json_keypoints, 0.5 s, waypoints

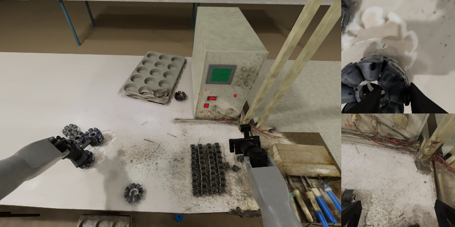R 603 -290 114, 79 -9 -61, 3 -98 17, 89. L 528 486 26, 17 -14 -98, -67 -75 -1, 35. Base. Camera 155 59 841, 65 0 -76, 1 -100 0
{"right": {"points": [508.5, -280.0, 187.0, 601.8, -236.6, 104.5, 604.7, -344.1, 123.6]}, "left": {"points": [508.0, 502.3, 142.9, 510.0, 465.0, 25.6, 546.6, 506.1, 26.1]}, "base": [0.0, 0.0, 0.000]}

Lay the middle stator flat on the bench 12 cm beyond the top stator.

{"right": {"points": [508.5, -280.0, 187.0, 601.8, -236.6, 104.6, 604.8, -344.1, 123.7]}, "left": {"points": [489.7, 450.9, 160.1, 498.0, 427.2, 42.3, 512.2, 441.3, 42.2]}}
